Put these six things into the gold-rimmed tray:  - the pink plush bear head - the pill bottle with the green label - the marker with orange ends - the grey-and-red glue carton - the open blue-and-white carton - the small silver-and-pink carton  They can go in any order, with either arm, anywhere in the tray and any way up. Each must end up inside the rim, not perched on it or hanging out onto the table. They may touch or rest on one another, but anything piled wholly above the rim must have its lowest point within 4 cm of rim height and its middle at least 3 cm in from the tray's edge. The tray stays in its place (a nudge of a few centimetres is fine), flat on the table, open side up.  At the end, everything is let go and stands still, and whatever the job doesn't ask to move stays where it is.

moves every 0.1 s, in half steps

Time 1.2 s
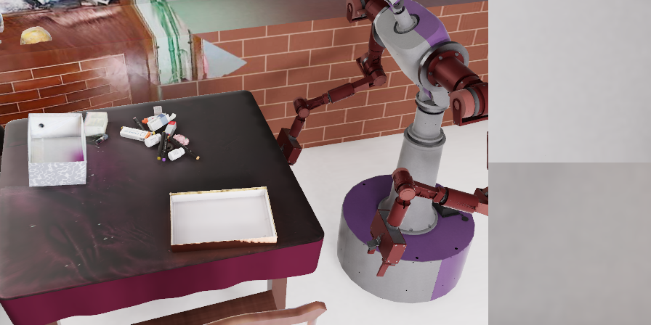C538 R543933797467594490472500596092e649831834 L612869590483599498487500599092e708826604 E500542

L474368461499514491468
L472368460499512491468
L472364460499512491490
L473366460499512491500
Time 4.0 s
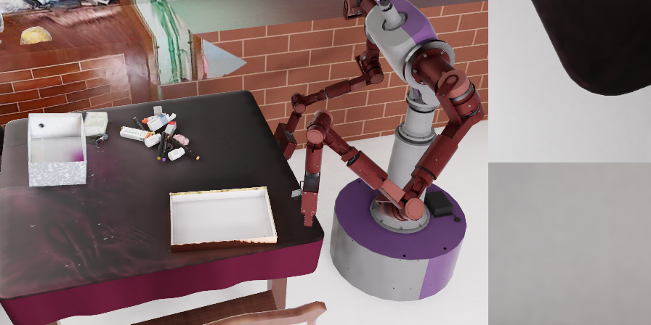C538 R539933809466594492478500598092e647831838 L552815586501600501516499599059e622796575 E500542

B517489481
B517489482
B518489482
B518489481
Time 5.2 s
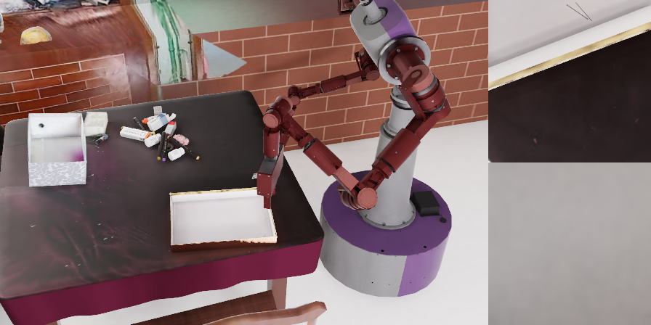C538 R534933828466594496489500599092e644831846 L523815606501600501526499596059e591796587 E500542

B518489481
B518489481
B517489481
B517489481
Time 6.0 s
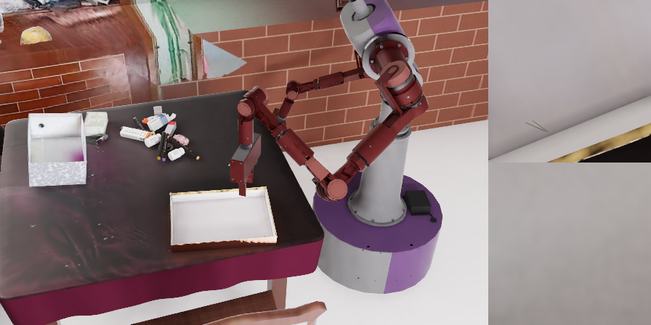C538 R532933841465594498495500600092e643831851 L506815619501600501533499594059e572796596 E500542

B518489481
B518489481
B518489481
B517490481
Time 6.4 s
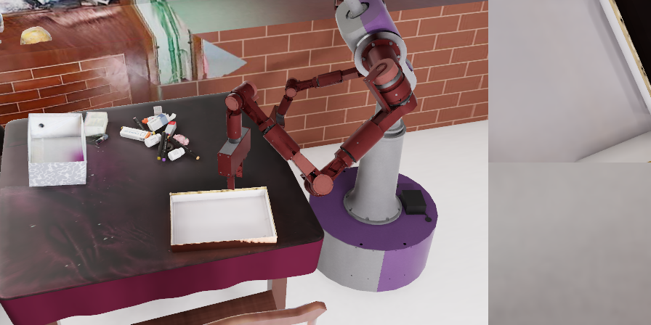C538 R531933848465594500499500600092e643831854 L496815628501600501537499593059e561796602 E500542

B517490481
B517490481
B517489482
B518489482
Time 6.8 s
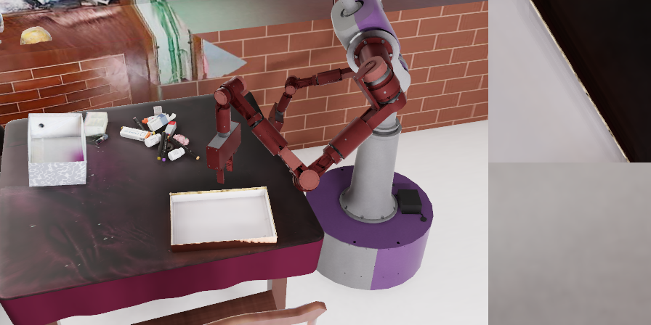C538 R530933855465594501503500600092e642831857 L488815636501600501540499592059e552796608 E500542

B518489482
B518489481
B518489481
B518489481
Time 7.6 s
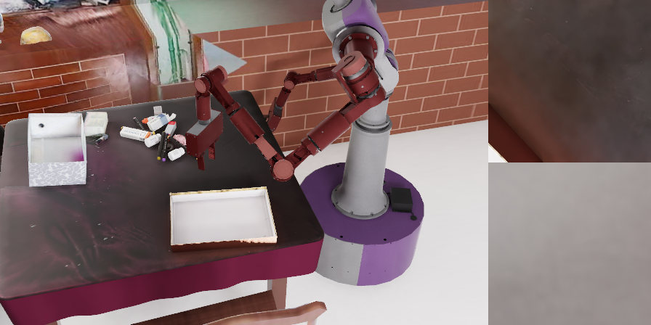C538 R530933868466594504510500599092e642831862 L472815653501600501547499589059e534796620 E500542

B518490481
B518489481
B518489481
B518489482
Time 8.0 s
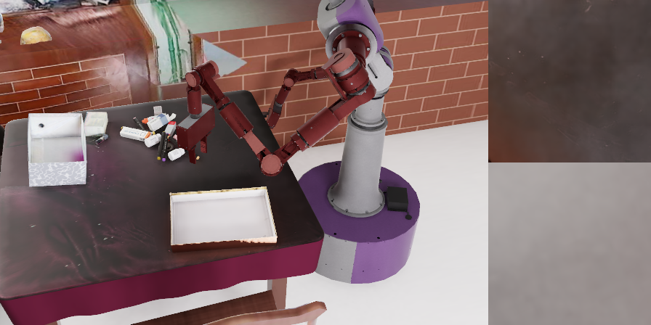C538 R530933874466594505513500599092e642831864 L465815661502600501549499587059e526796626 E500542

B518489482
B518490481
B518490481
B518490481
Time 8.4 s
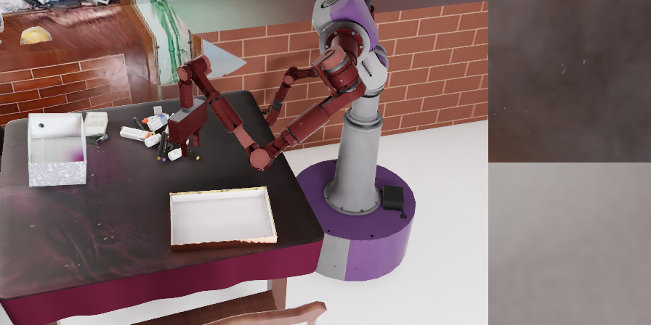C538 R530933882466594506517500598092e642831867 L457815672502600501553499585059e516796634 E500542

B517489481
B517489481
B517489482
B518490482
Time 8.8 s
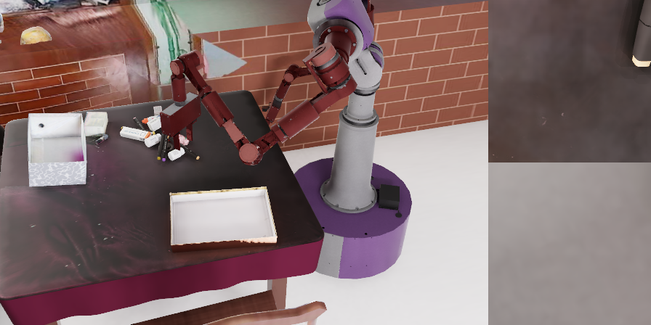C538 R531933888466594507521500598092e642831870 L450815681502600501556499583059e508796641 E500542

B518490481
B518490481
B518490481
B518490481
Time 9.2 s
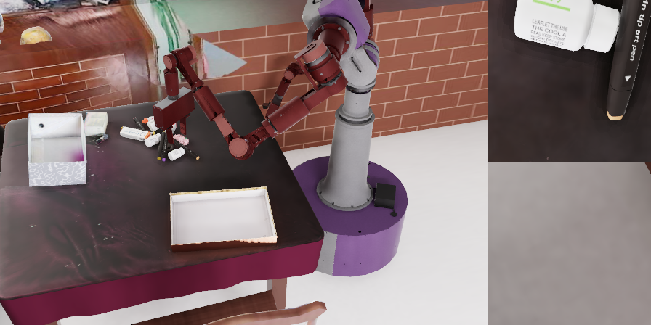C538 R532933895467594509525500597092e642831873 L444815691502600501559499581059e500796649 E500542

B518490481
B514492486
B509495492
B505497496
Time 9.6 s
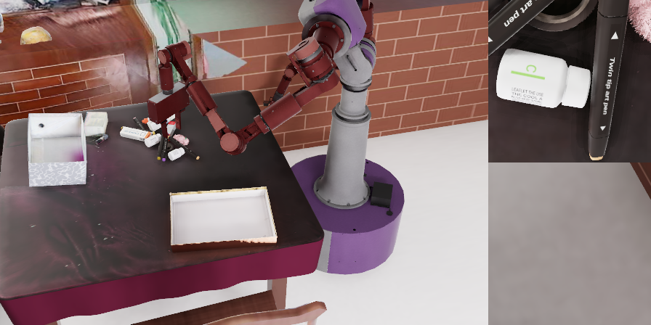C538 R533933900467594510527500596092e642831875 L439815699502600501561499579059e494796655 E500542

hold
hold
hold
hold
hold
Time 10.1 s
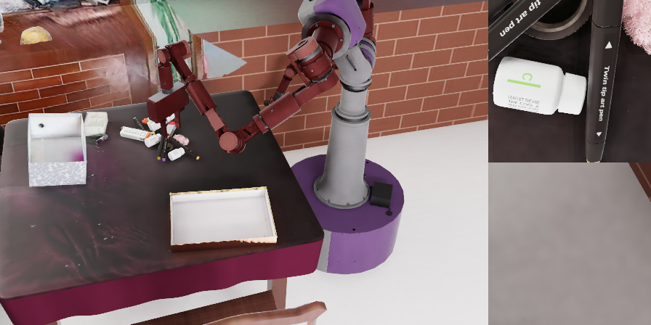C538 R533933901467594510528500596092e643831875 L438815700502600501562499579059e493796656 E505543

E715529
E715529
E669510
E598501
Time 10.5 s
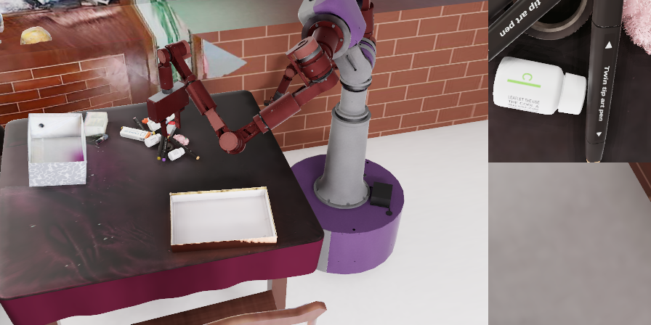C538 R533933901467594510528500596092e643831875 L438815700502600501562499579059e493796656 E538548

E526500
hold
hold
L513508494500500500474
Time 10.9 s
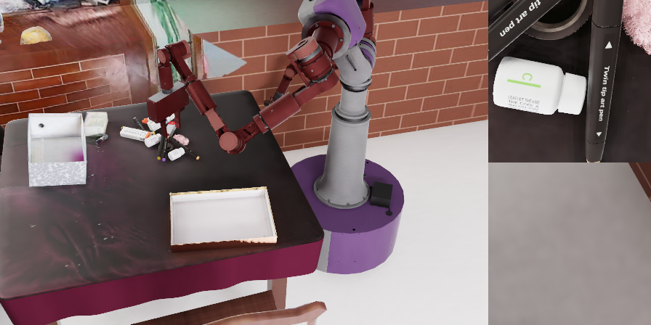C538 R534933901467594510528500596092e643831875 L438815700501600501562499579050e494796655 E543548

L525516491500500500474
L550532483498498499494e538510446
L572542477e555512427
L558534478
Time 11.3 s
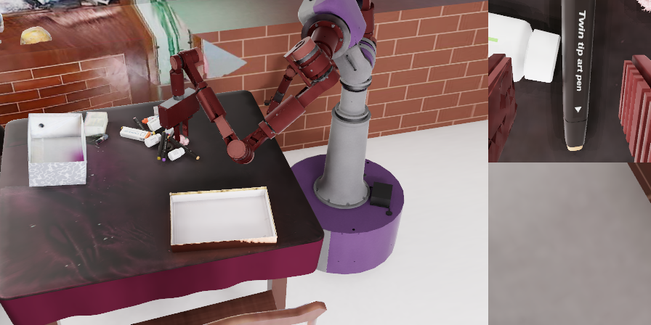C538 R534933901467594510528500596092e643831875 L447821698501600500561500579033e500798648 E543548

L538524485
L518512492e517494472
L505504498e504488480
hold
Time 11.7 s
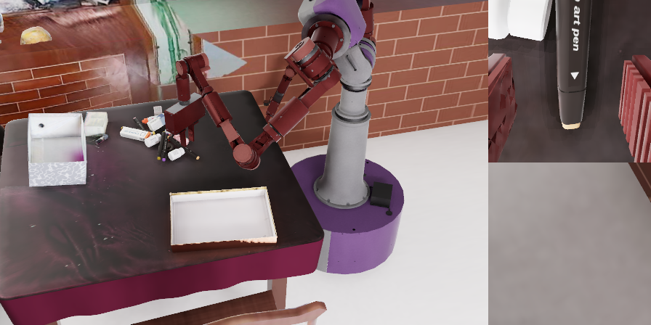C538 R533933901467594510528500596092e642831875 L453824694501600499560500580033e505798642 E543548

hold
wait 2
L504508495
L510516491
L514534491
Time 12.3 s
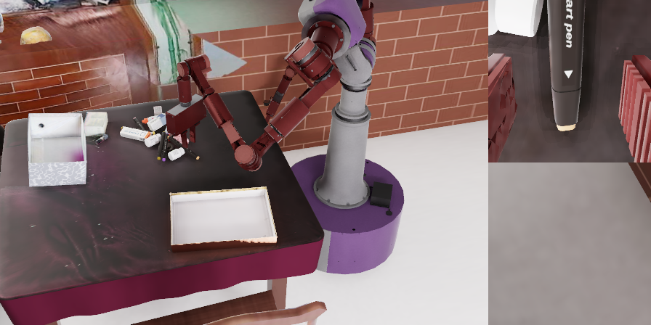C538 R533933901467594510528500596092e643831875 L454827694501600500561499579033e507799640 E543548

L514548491e534498464
L509544493e526494467
L504534495
L503526499
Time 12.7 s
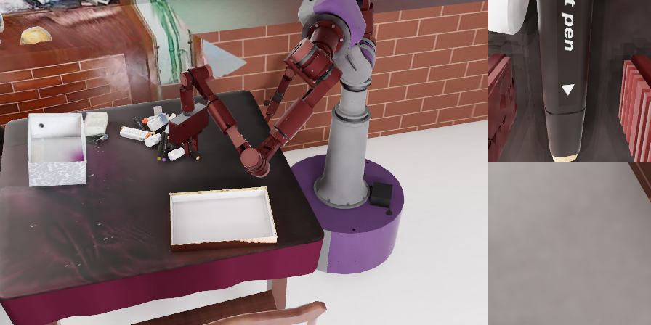C538 R533933901467594510528500596092e642831875 L456834693501600500560499580033e511799635 E543548

L501522498
L500514500
L500506500
L500502500500500500474
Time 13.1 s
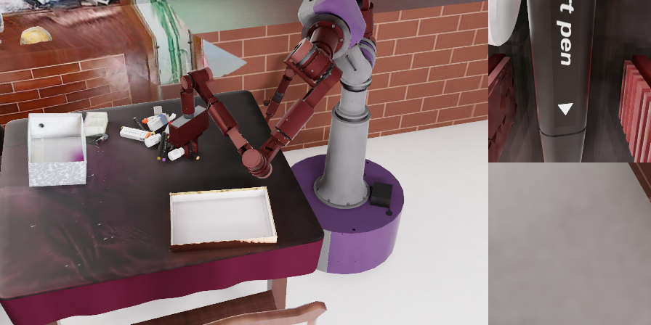C538 R533933901467594510528500596092e642831875 L456837693501600500561499580024e513800635 E543548

L500502500500500500474
L500502500500500500495
L500500500500500500495
L500500500500500500495
hold
L501486498500500500505
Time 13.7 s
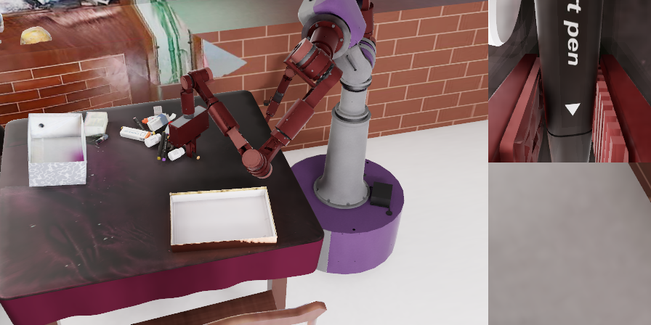C538 R533933901467594510528500596092e642831875 L456837693501600500560499580013e512799635 E543548

L500470500
L501436492
L503406482
L514426437500492500500
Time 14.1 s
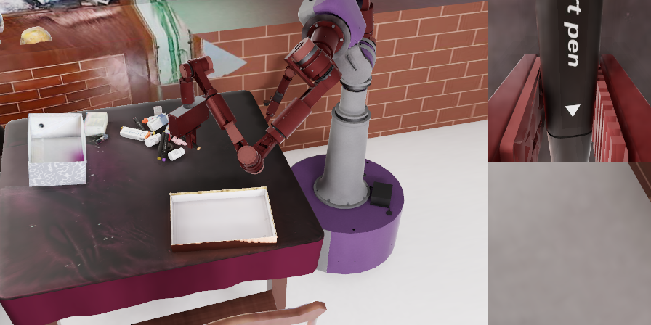C538 R534933901467594510528500596092e643831875 L457823689501600500560499580013e510795634 E543548

L528456397499482497500e540454421
L533480378497474492500e563448406
L534494369497470492500
L535502372497466490500
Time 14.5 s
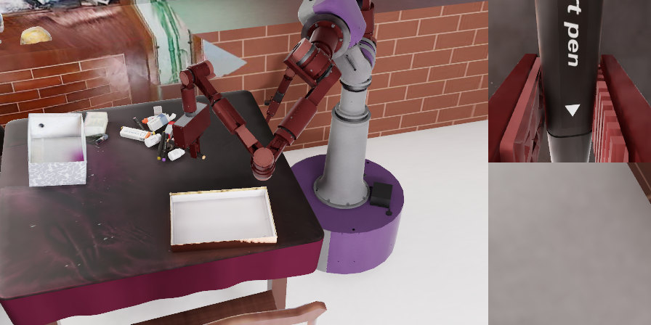C538 R534933901467594510528500596092e643831875 L463819664507600499543498590013e521786618 E543548

L537502373497464490500
L537500373497462490500e582440433
L538502371495462490500e578434438
L538500371495464490500
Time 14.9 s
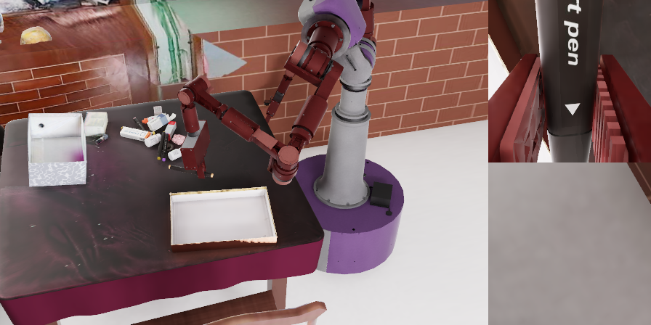C538 R534933901467594510528500596092e643831875 L471819637514599500516498599013e538775605 E543548

L537500373497464490500
L537502373497468490500
L537502373497472490500
L533530388498480495500
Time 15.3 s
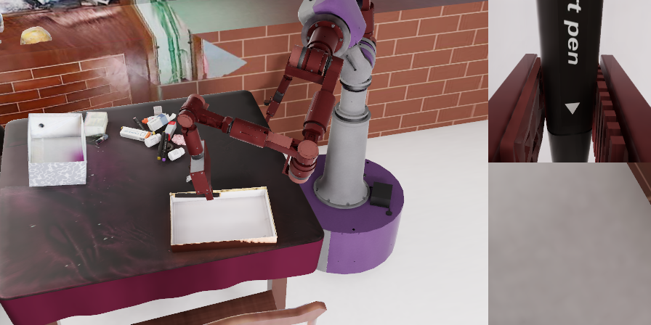C538 R534933901467594510528500596092e643831875 L478820610519598502493499600013e550768599 E543548

L529560404497488497500
L519572445500494496500
L507572481
L501554496
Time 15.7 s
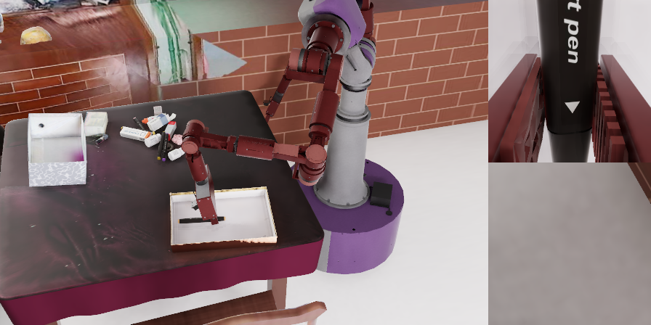C538 R533933901467594510528500596092e642831875 L482833599520598503488499599013e556771599 E543548

L502534501
L502516501
hold
hold
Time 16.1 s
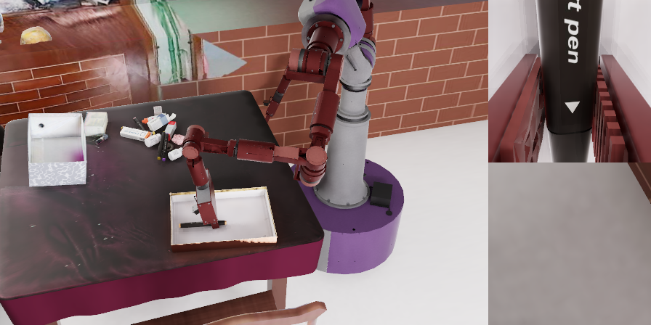C538 R533933901467594510528500596092e642831875 L482836599521598503488499599013e556773599 E543548

hold
L500498500500500500517
L500498500500500500517
L500484500500500500505
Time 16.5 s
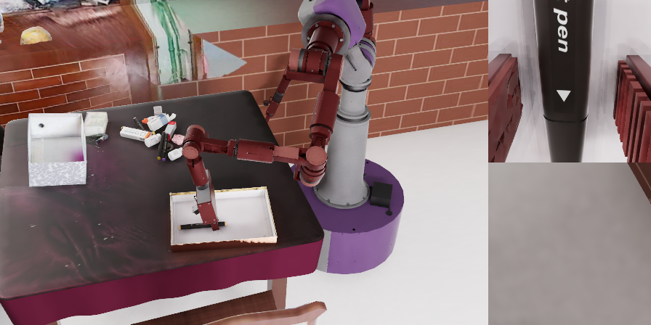C538 R533933901467594510528500596092e642831875 L482836599521598503488500599030e556772599 E543548

L500470500
L494438509
L491410516
L471430557499492504515
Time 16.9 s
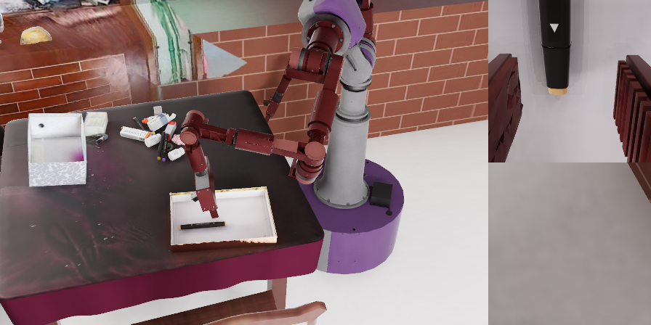C538 R533933901467594510527500596092e642831875 L481823602521598503486500599035e553768598 E543548

L452458597498486506515
L444480611497482507500
L440492616496478509500
L442498617498478510500
